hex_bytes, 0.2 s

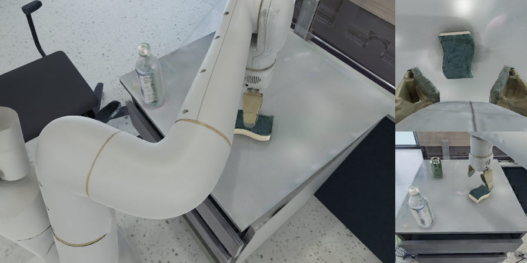R 143 577 476, 11 99 -1, 29 -3 96, 116. Camera 669, 0 83 56, 100 0 0

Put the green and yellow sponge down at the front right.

7F47D08058217F37954F4
